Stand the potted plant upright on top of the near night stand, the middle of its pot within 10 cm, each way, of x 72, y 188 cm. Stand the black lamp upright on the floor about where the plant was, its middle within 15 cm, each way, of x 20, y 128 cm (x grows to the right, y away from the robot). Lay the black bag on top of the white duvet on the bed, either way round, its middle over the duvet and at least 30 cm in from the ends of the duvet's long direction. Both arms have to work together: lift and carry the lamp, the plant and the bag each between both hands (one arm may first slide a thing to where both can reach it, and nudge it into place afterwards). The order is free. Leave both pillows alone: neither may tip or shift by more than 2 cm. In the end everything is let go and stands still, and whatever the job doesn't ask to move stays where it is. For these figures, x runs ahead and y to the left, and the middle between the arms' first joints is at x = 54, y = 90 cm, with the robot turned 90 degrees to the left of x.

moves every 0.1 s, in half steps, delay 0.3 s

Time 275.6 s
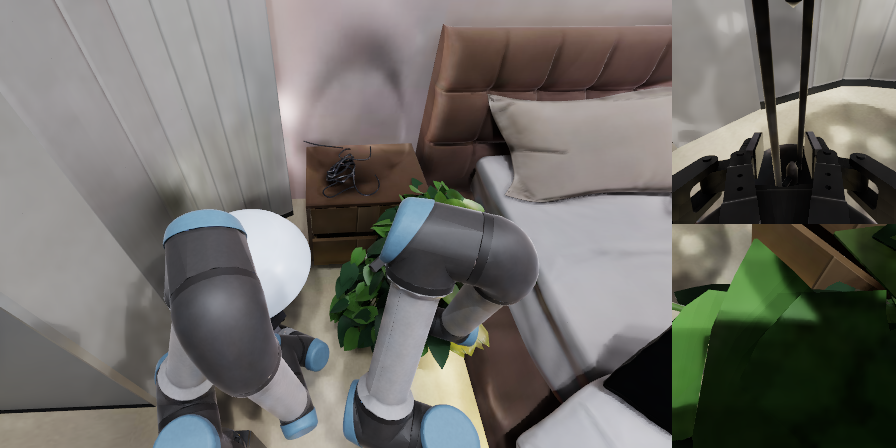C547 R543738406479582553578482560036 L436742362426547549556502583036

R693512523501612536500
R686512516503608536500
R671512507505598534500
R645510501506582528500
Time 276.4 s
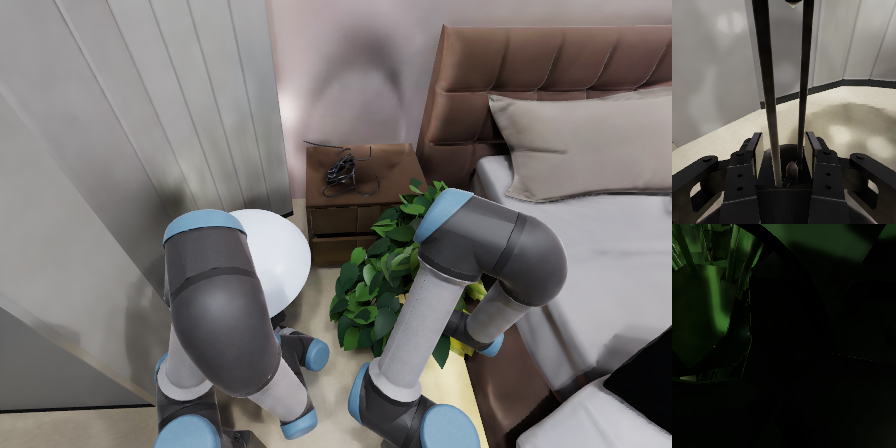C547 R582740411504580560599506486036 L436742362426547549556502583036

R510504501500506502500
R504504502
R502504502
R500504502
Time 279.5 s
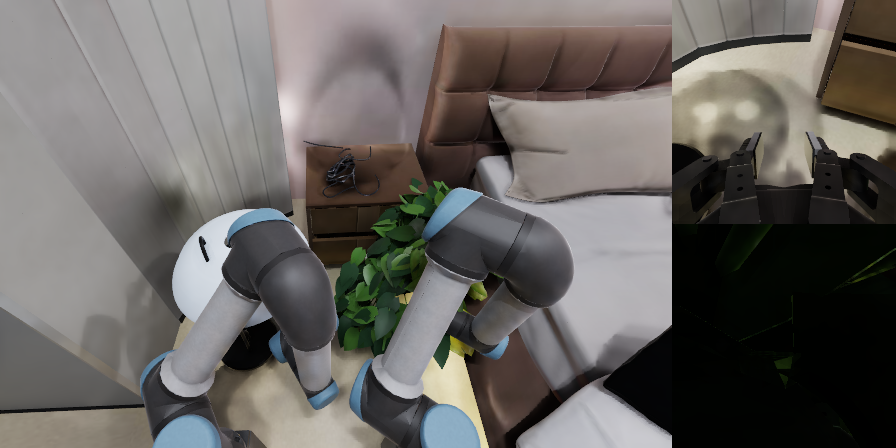C547 R589741411508580560596511472036 L476747401474562574592494538036

L503498512504504502500
L501500508
L500502504
hold
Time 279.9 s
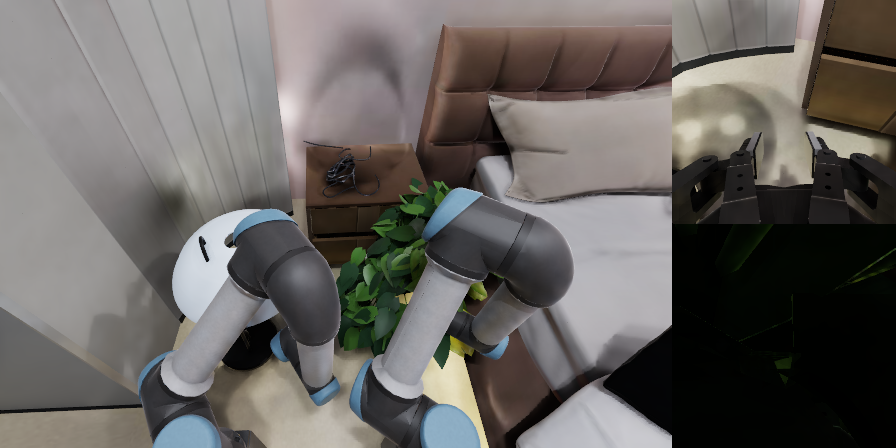C547 R589741411508580560596511472036 L478745405479559578595493531036

hold
hold
L512506505496504500500
L552514522488516499500
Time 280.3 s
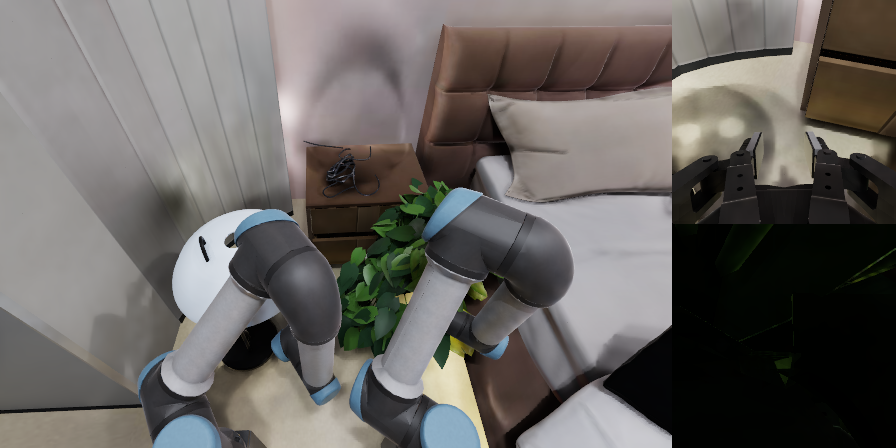C547 R589741411508580560596511472036 L478745406479558579595493530036

L606524545480532498500
L667526568472550496500
L717516590467568495500
L748496601469582493500
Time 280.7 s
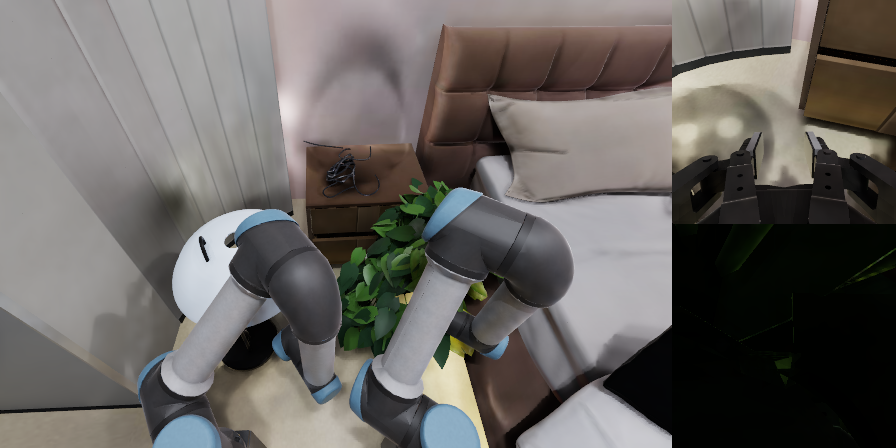C547 R589741411508580560596511472036 L482746407482560578596494527036

L698488581477566494500
L693468578483568493500
L670456567489564493500
L639456554494554495500
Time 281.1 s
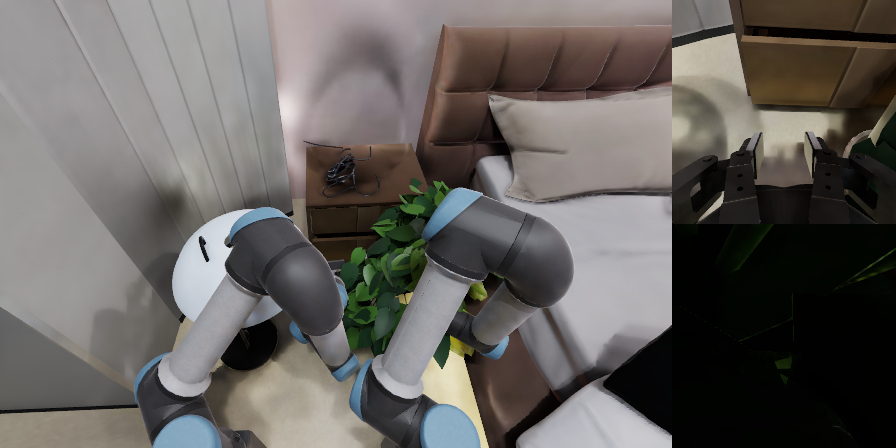C547 R589741411508580560596511472036 L507748418504570571600494501036

L600464537496538496500
L560476523498524498500
L531486511498512498500
L514494505498506498500
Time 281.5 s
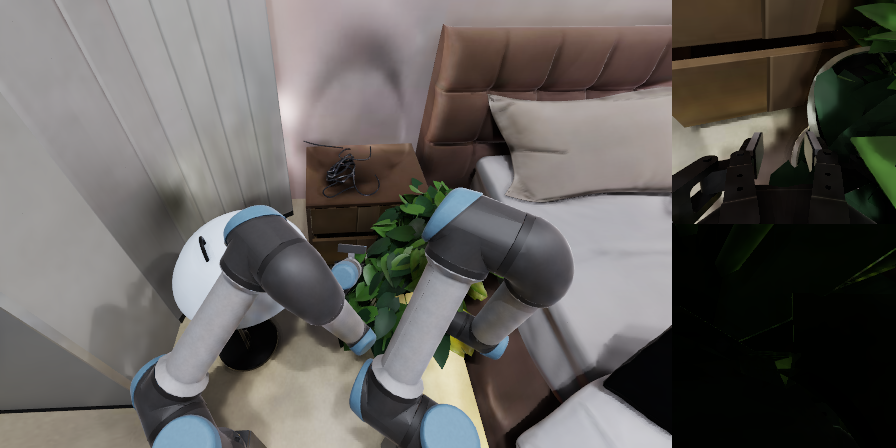C547 R589741411508580560596511472036 L524744425521573566597491479036

L508496501
L504498500
hold
hold
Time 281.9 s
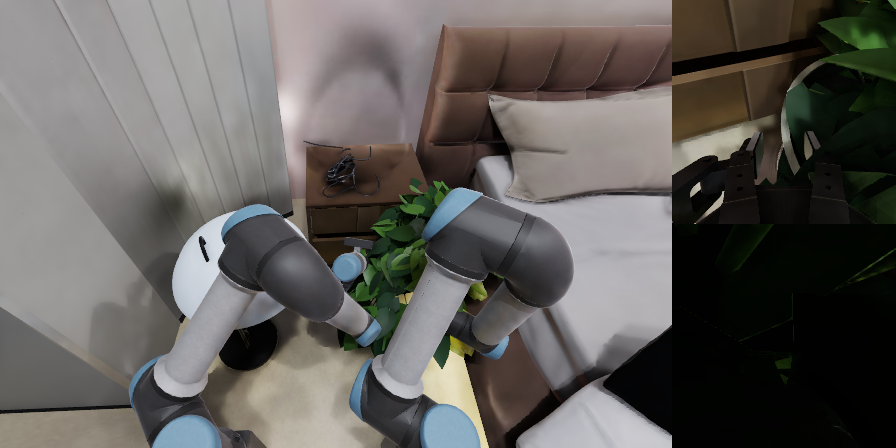C547 R589741411508580560596511472036 L530742427526573563595490472036

hold
hold
hold
R501510508500500500507 L503504508502500500507
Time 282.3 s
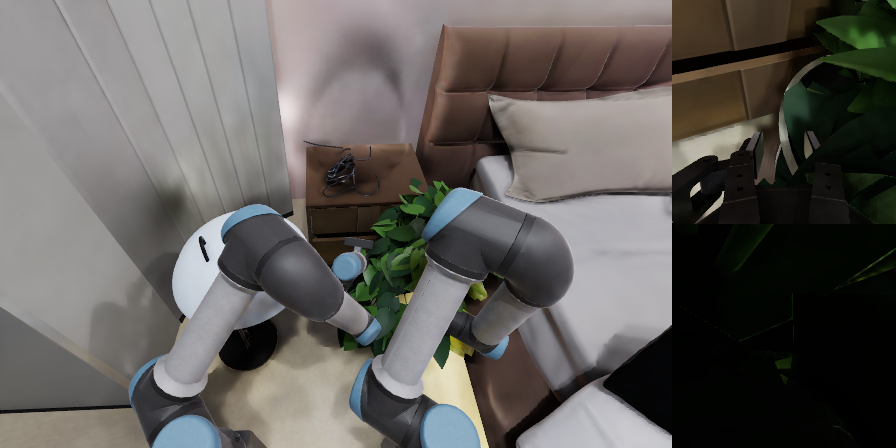C547 R589741411508580560596511472036 L530742427527573563595489472036

R503518514500500500507 L505512514502500500507
R504522518500500500507 L508518517502500500507
R504528520500500500513 L508524519500500502513
R502530522500500500507 L508528521500500502509
R502530520500500500506 L508530521500500502507
R502528520500500500506 L508530519500500502507
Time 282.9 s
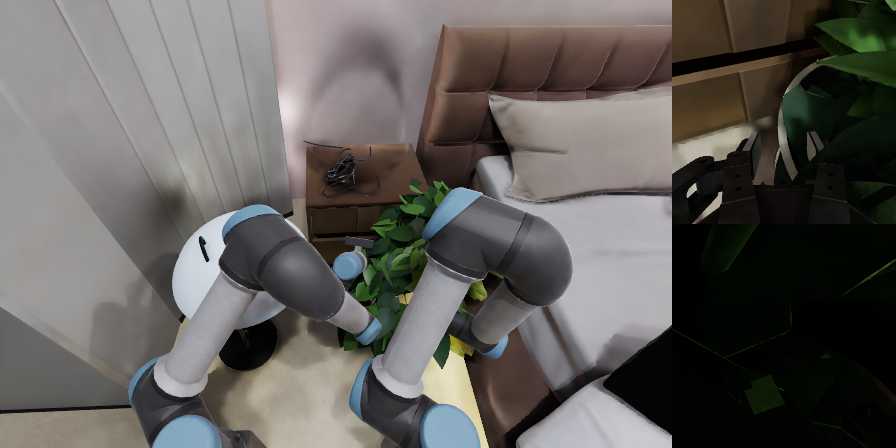C547 R589742412508580560596511472042 L531742428527573563595489472041

R501522516 L505526516
R501520514 L505524514
R501520512 L505524512
R501520512 L503524512
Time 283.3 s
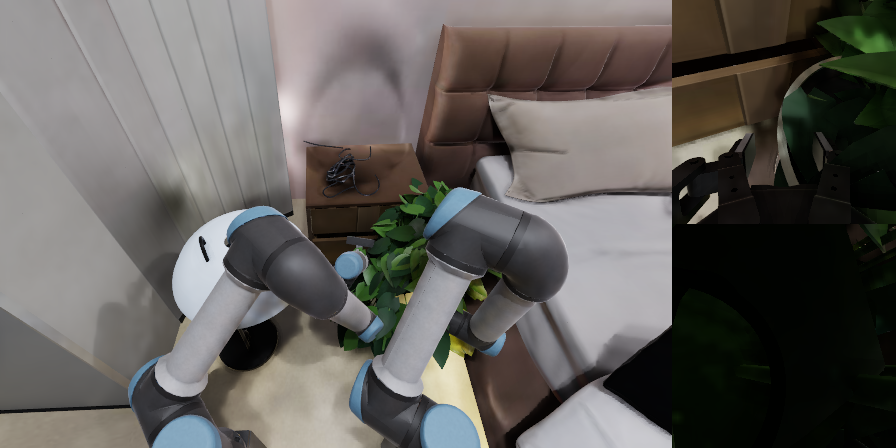C547 R590745414508580560596511472049 L532745431527573563595490472049

R501520512 L503524512
R501518512 L503522510
R501518512 L503522510
R499516510 L503520510
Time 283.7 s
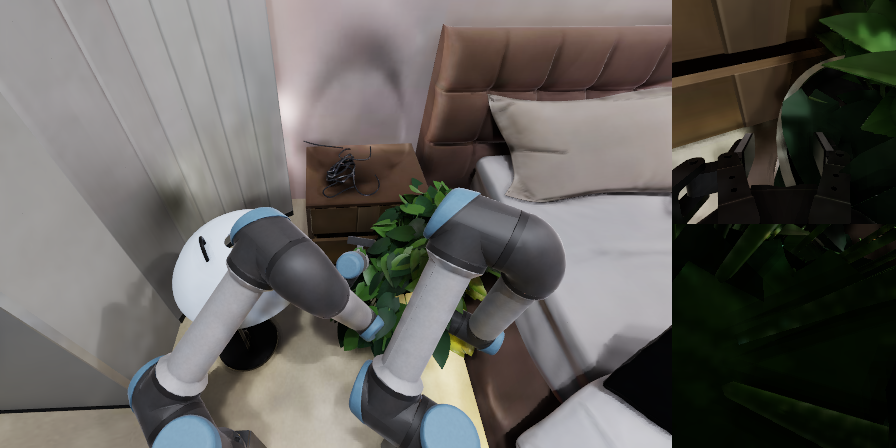C547 R590747416508580560596511472049 L533747433526573563595490472049

R499514508 L503518508
R499514508 L503518506
R499512506 L501516506
R501512506 L500516504
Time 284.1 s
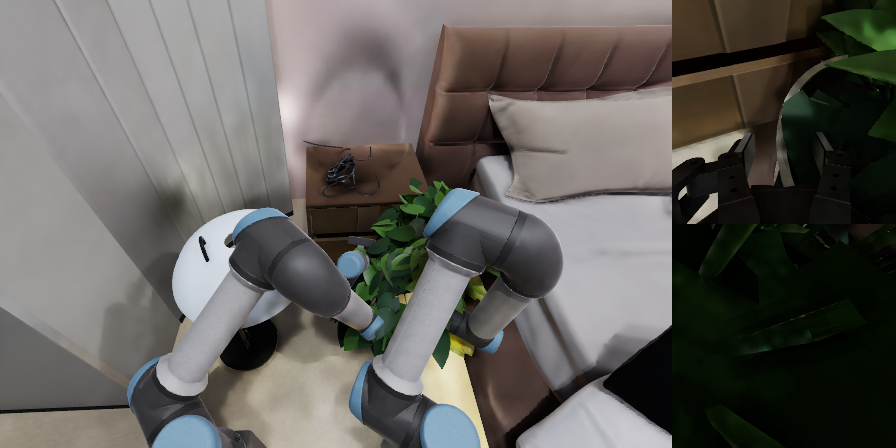C547 R590749417508580560596511472049 L533748434526573563595490472049

R501512506 L500516504
R501510506 L500516504
R501510506 L500516504
R499510506 L500516504
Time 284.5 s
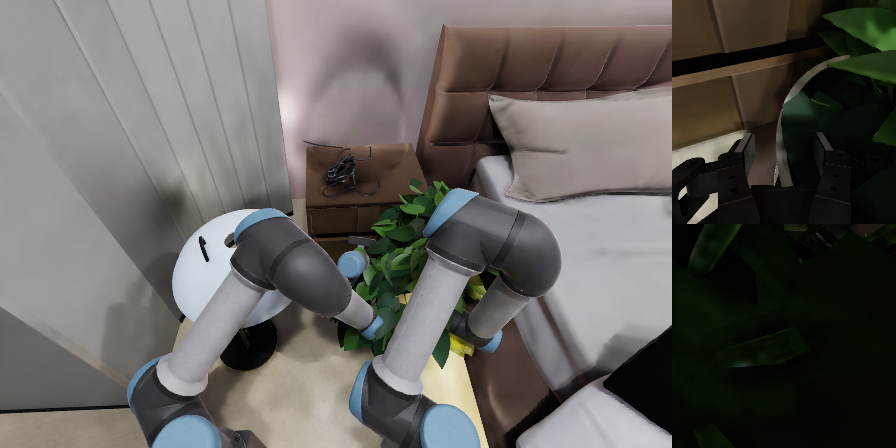C547 R590750418508580560596511472049 L533749435526573563595490472049

R499510506 L500516504
R499510506 L500516504
R499510506 L500516504
R500512504 L500516504
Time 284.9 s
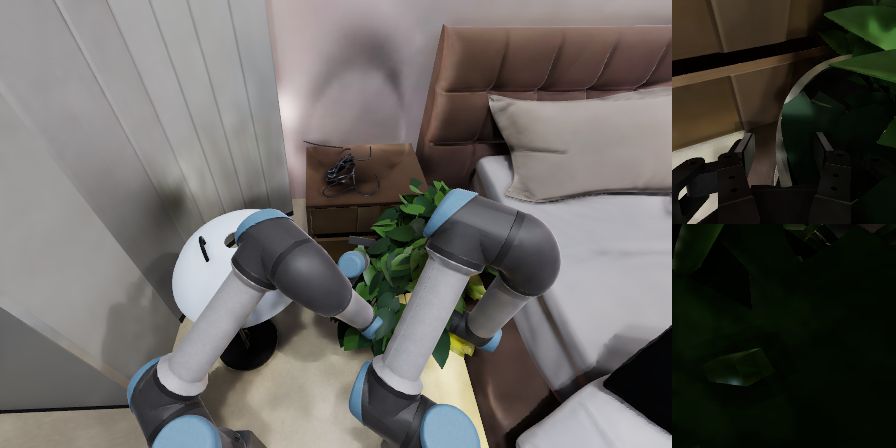C547 R590751419508579560596511472049 L534750436526573563595490472049

R500512504 L500516504
R500512504 L500516504
R498508504498500502460 L500514504500500500460
R498506502498500502460 L500514502500500500460
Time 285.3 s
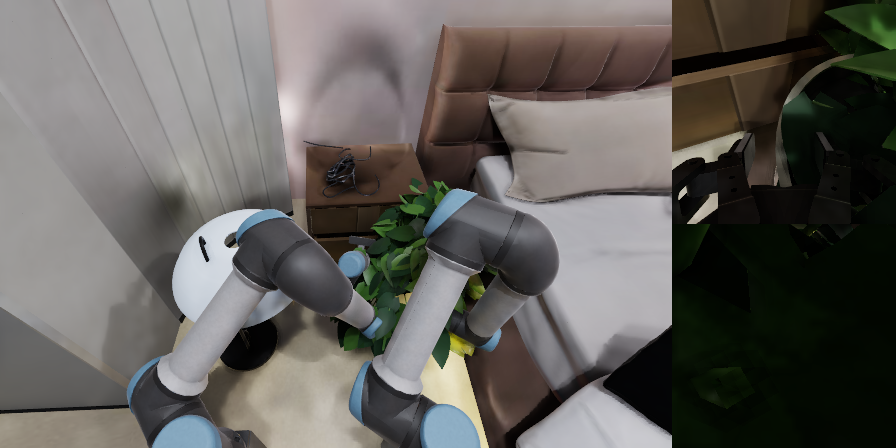C547 R590752419508580560596511472049 L534750436526573563595490472049

R498506502498500500460 L500512500500500500460
R498504502 L498510500
R498504502500500500466 L498510500498500500460
R498504500500500500481 L498508498498500500473
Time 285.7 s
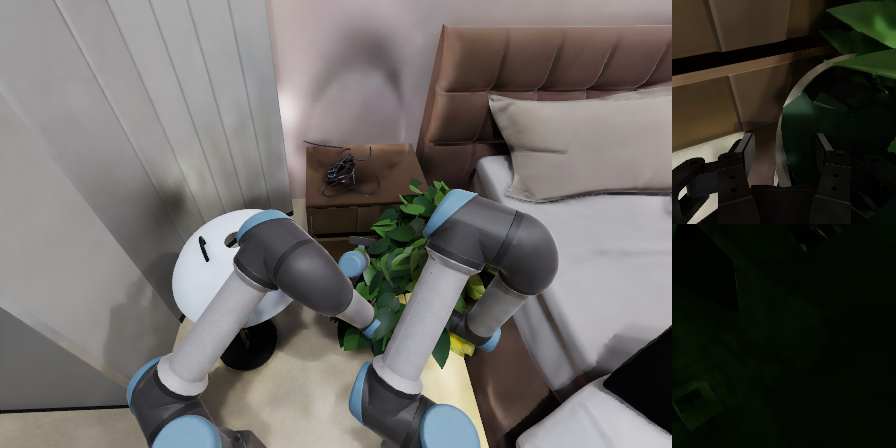C547 R590752420508580560595511472034 L534751437527572564595490472040

R498504500500500500487 L500508498498500500487
R498504500500500500487 L500508498498500502487
R498504500500500500487 L500508498500500502487
L500508498
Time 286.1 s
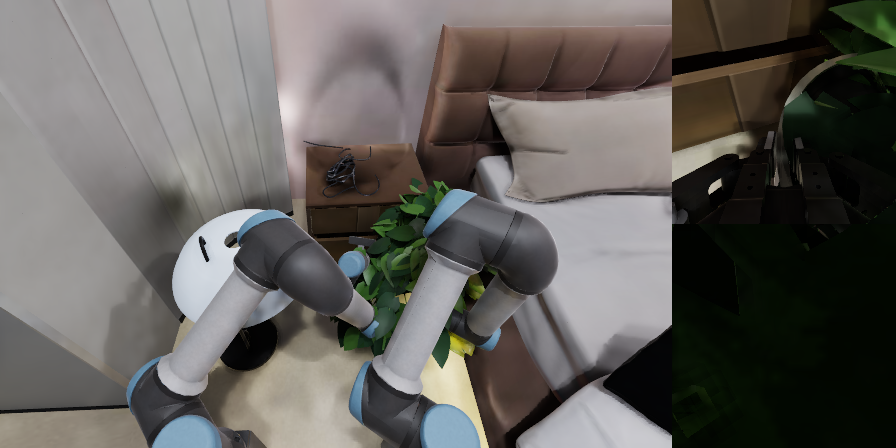C547 R590752420508580560595511472013 L534751437527572564595490472013

L500508498
L500508496
L500508496
L500508496
L500508496
L500508496
L500508496
L500508496
L500508496
L500508496
L500508496
R498490498 L500494496
R498476498 L500480496
R498458498 L500462496
R500440500 L500444496
R500432502 L502434498
R502432504 L504432500
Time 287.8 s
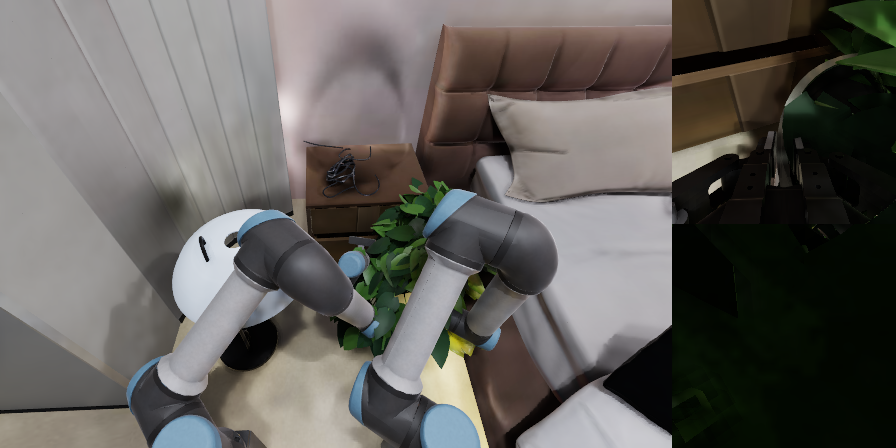C547 R590752420508580559595511472013 L534751437526573564595490472013

R502444504 L504446500
R502458504 L504458500
R502470504 L504470500
R502480504 L504478500
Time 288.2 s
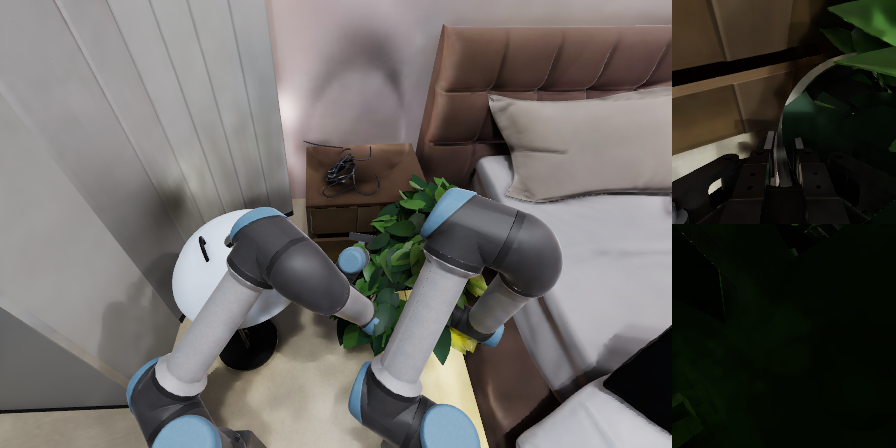C547 R590745419508581559595511472013 L533745437526573563596490472013

R502484504 L504482502
R502486504 L504484502
R502490504 L504486502
R502494504 L502490500
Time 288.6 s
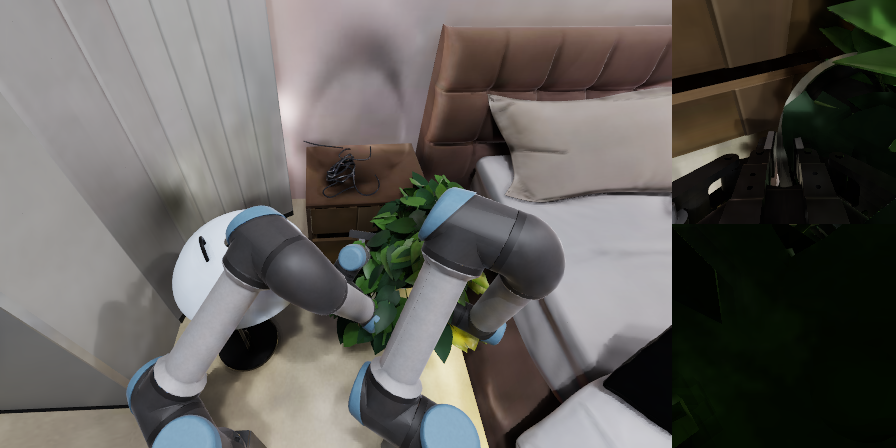C547 R590743419508581559595511472013 L533743437526573563596490472013

L502494500
hold
hold
hold
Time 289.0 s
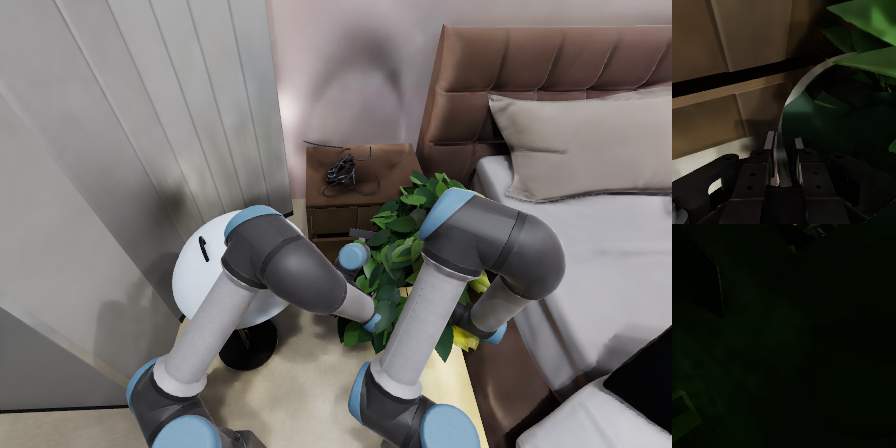C547 R590742420508580560595511472013 L534742437526573563596490472013

R500484502500496502490 L500482498500498500490
R498464504 L498462496500496500490
R499438508500492502490 L495436492500492498490
R497418512498488500490 L493418491498490498490
R497402514498486500490 L493402489498488498490
R497392516498486500490 L493392489498486500490
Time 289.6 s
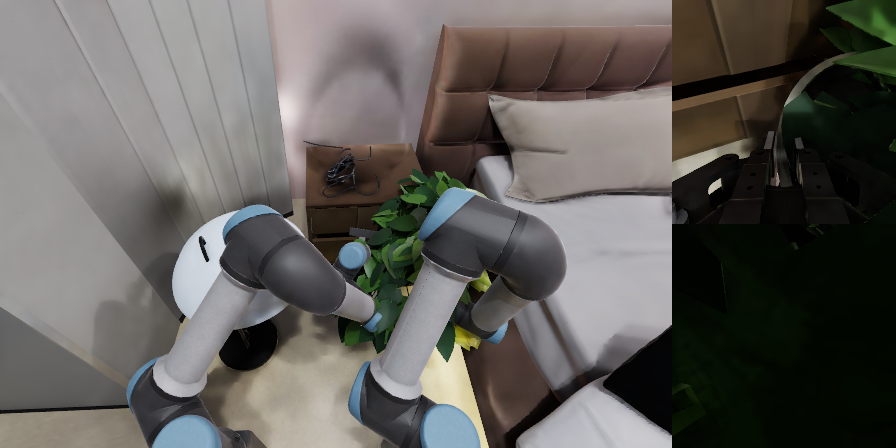C547 R590739420508579560596511473013 L533739436525573564596491473013

R497386516500484500490 L491384487500486500490
R495382516500484500490 L491382487500484500490
R496380518500484500490 L491380487500484500490
R496378518500484500490 L491380487500484500490
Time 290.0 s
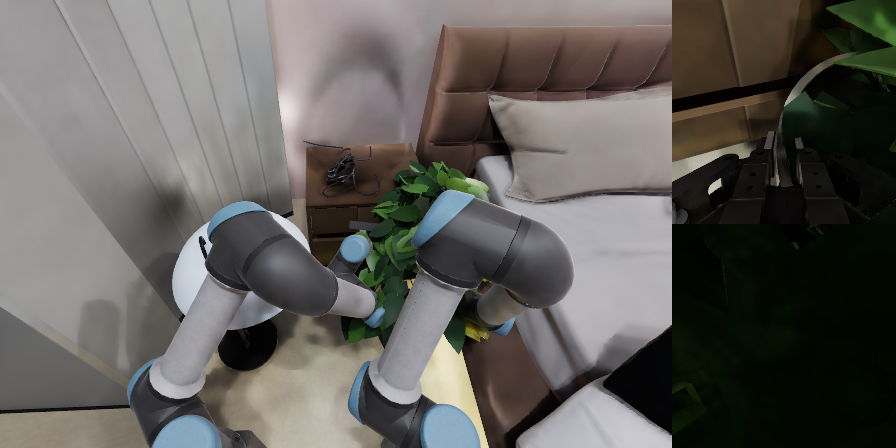C547 R590727422504580560597511479013 L532727435522573565597490478013

R496378518498484500490 L491378487500484500490
R496378518498484500490 L493378487500484500490
R495378516498484500490 L493378487500484498490
R495378516500484500490 L493378489500484498490
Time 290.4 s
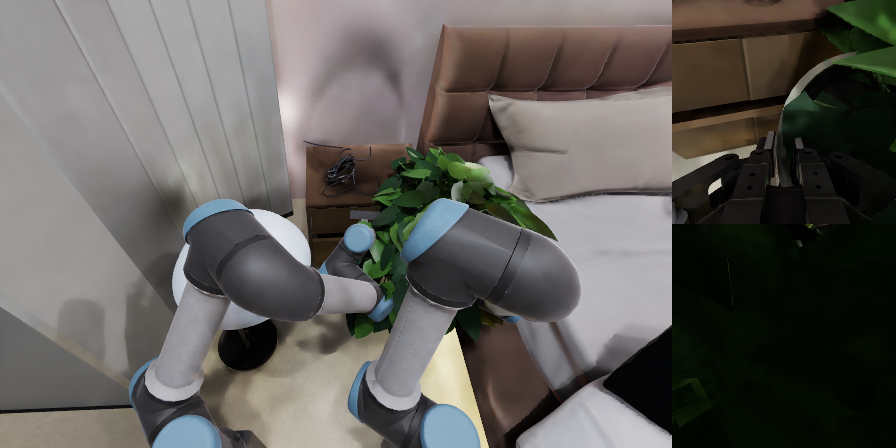C547 R589715424501580561598511484013 L531714434518573566598490484013

R496378518500484502490 L493378489500486498490
R496376518500486502490 L493376489500486498490
R496376518500486502490 L495376490500484500490
R496376520500486500490 L495376490500484500490
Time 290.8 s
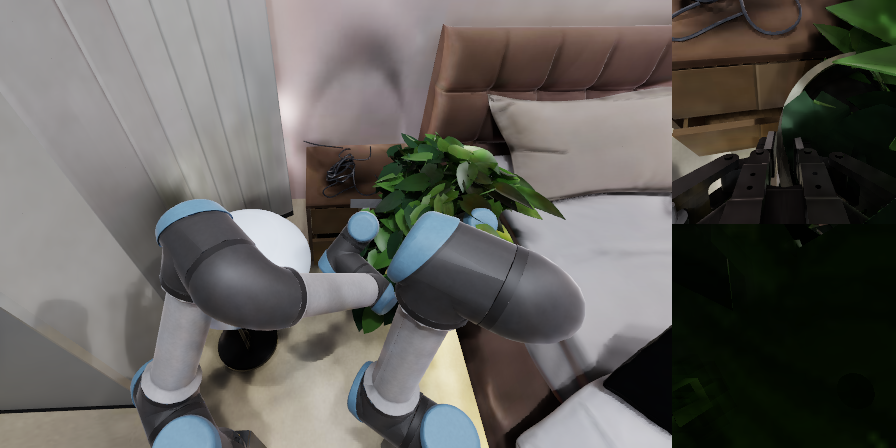C547 R589698427497580560599511492013 L530698432513573567599490491013

R494376521500484500490 L495376492500484500490
R494376523500484500490 L493376493500484500490
R492376525500484500490 L494376495500484500490
R492376525500484500490 L492378497502484500490
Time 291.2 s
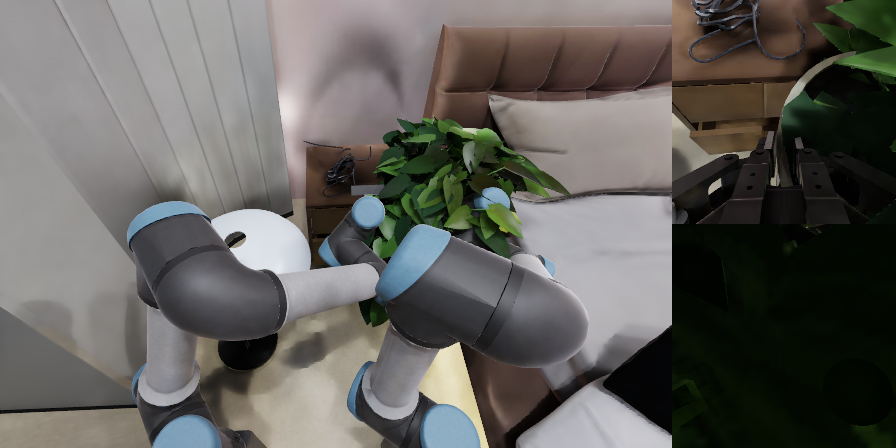C547 R588686429493580560599511497013 L529685431510573567599490496013

R490378529500484500490 L492378501502484500490
R491378531500484500490 L492378503502484500490
R489380535500484500490 L491380507500484500490
R487380539500484500490 L489380511500484500490
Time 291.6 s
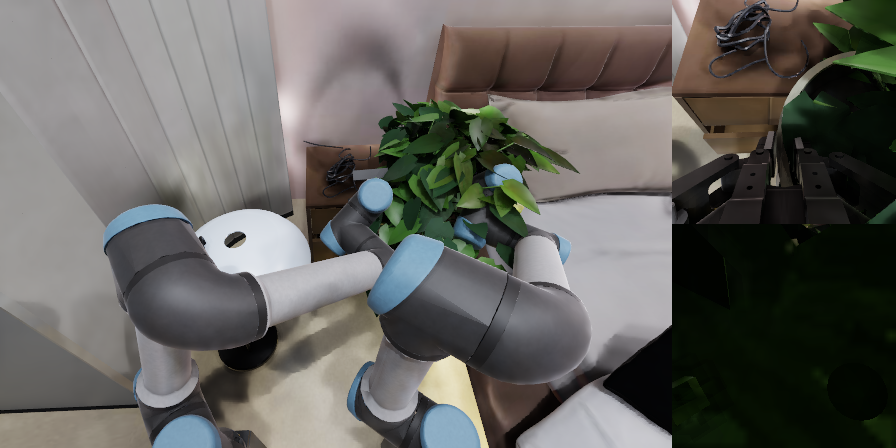C547 R587671431489580560599511503013 L529671430505573568600490502013

R486384545500486500490 L488384519500484498490
R484386552500486500490 L488386525500484498490
R483396564498486500490 L485396537500486500490
R482406574498486500490 L484402550500486500490
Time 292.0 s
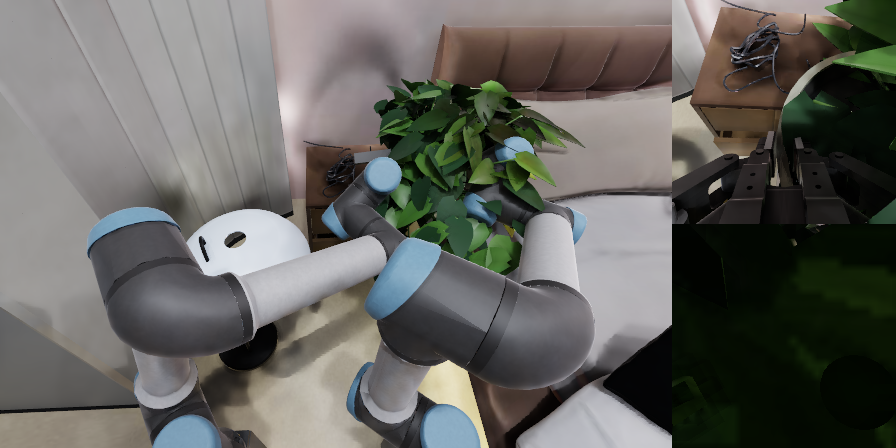C547 R586657436485580559599511510013 L528657430501573568599491508013

R482428572498488500490 L484424552500488500490
R486448565498492500490 L486444551500490500490
R487464557498494500490 L488462549500492500490
R490476551 L490472547
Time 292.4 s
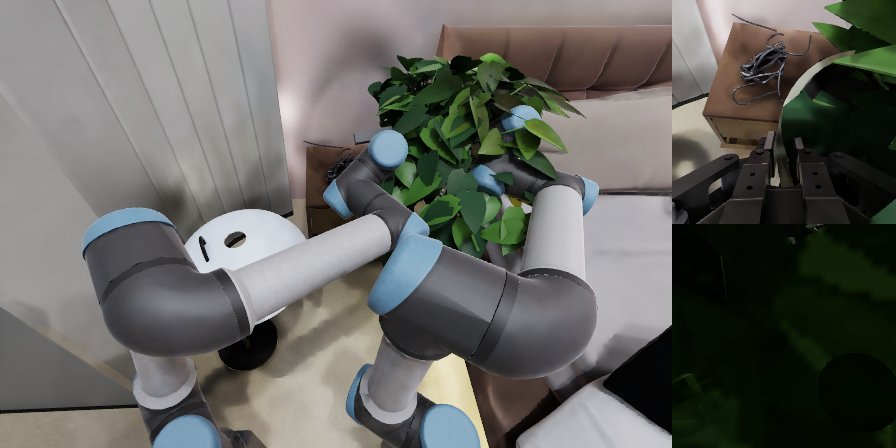C547 R585644443482579558598511515013 L527644433498573568599490514013

R490482547498496500490 L490478545
R492488547 L490484545
R492492547 L490488547
R492496549 L490492549500496500490
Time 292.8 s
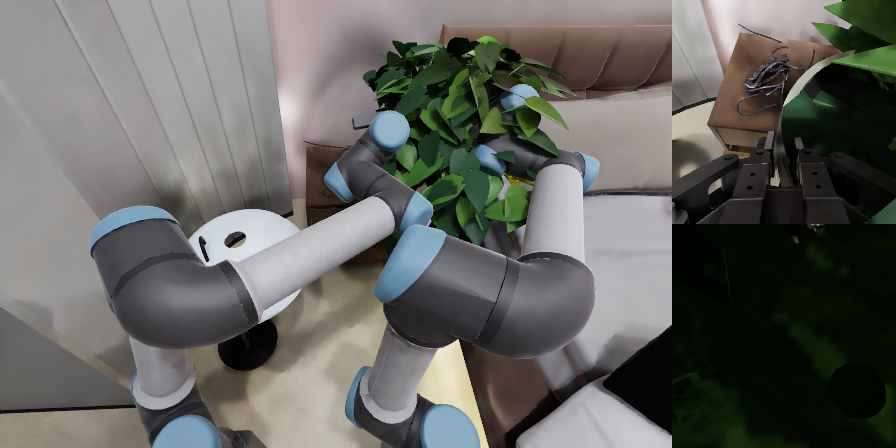C547 R583637450481579558598510518013 L525637439496573568598490517013

R492498551498498502490 L490494549
R492500549 L490496549
R492502551 L490498551
R492504551 L491500553
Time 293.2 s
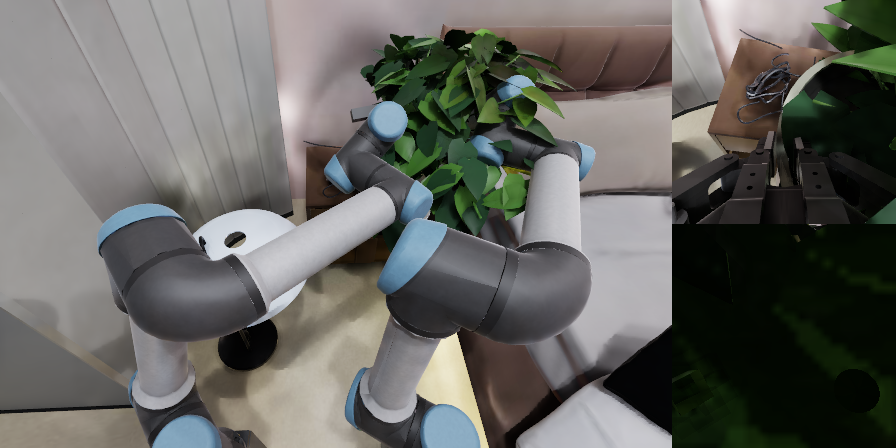C547 R582636455480579558598510519013 L524635444495573568598490518013

R492506551 L491502553
R492506551 L491504553
R492506551498498500490 L491504553
R492508551 L491506553
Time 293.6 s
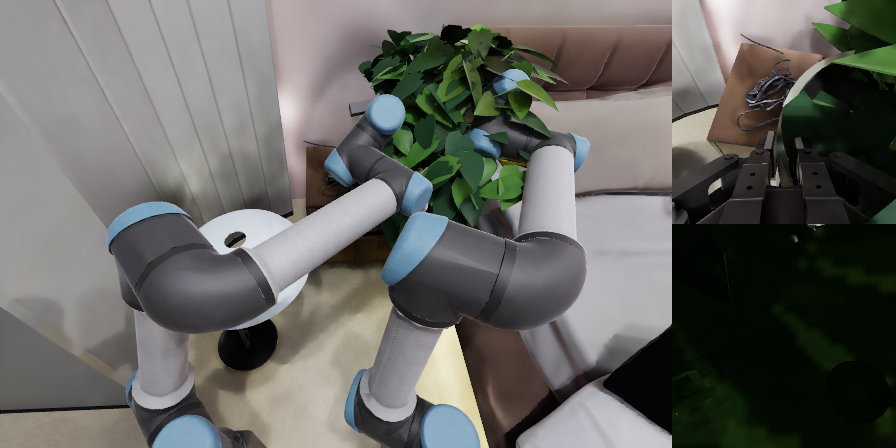C547 R581635462480579558597511520013 L523635450495573568598490519013

R492510551 L491508553
R492512551 L491508555
R492512551 L491510555
R492512549 L491510555
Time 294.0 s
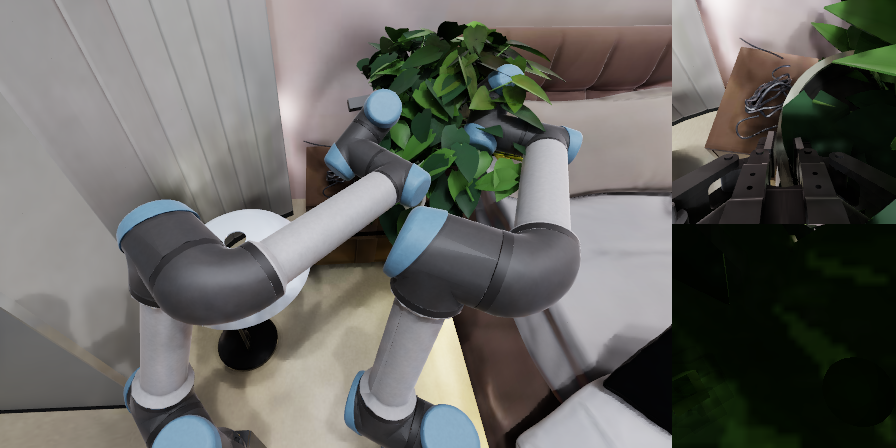C547 R580635467479579557597511520013 L522635455495573568598490519013

R492514549 L491510553
R492514549 L491510553
R492514549 L489512555
R492516551 L489512555
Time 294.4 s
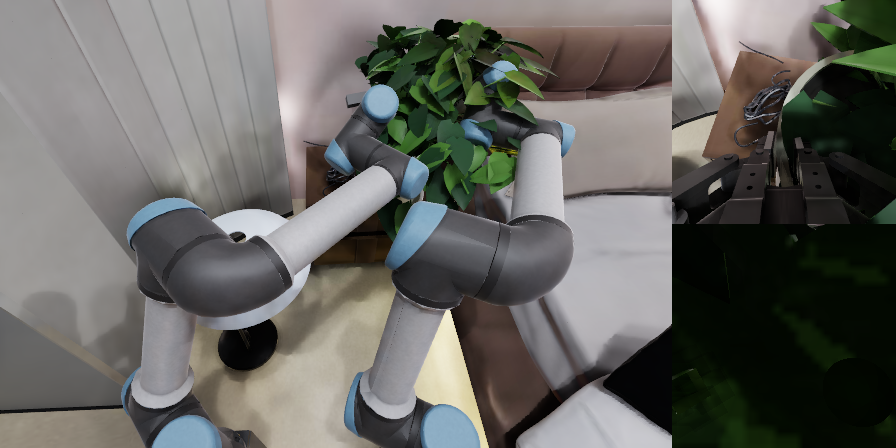C547 R579635473479579557597511521013 L522635461495573568598490519013

R492516549 L489512555
R492516549 L489512555
R492516549 L491514555
R492516549 L489514555
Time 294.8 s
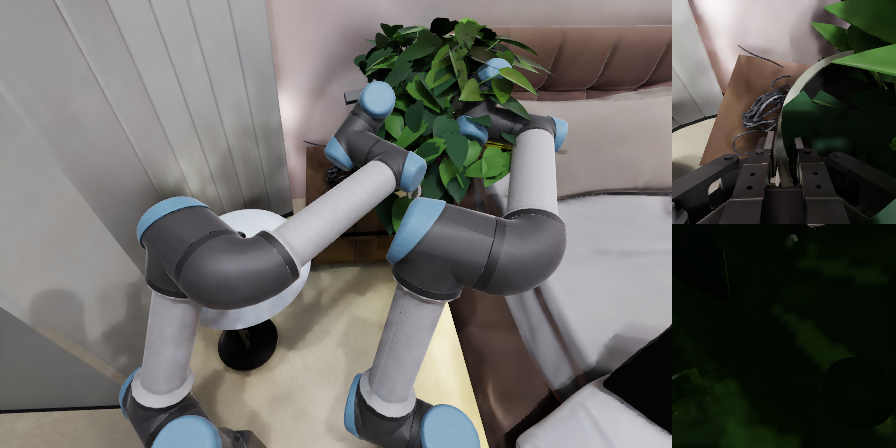C547 R578636479479579557597511521013 L521636467495573568598490519013

R492516551 L489514555
R492516549 L489514553
R492518549 L489514553
R492518549 L489514553
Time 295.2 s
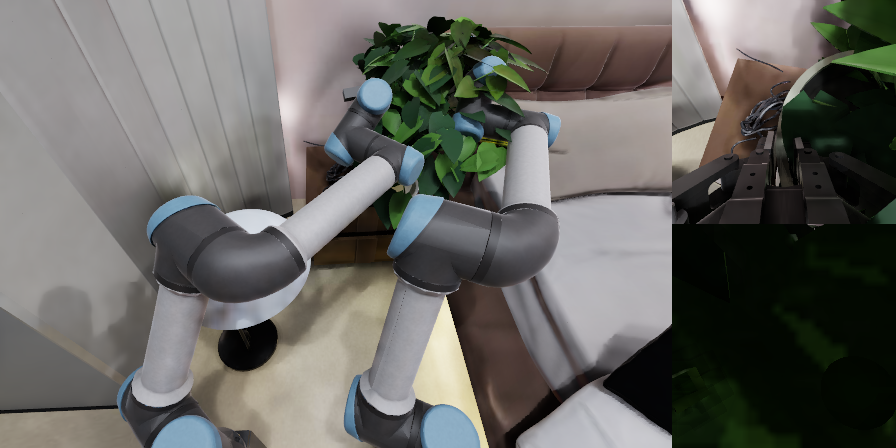C547 R577637485479579557597511521013 L520637472495573568598490519013

R492518549 L489514553
R492518549 L489514555
R492518549 L489514553
R492518549 L489516553
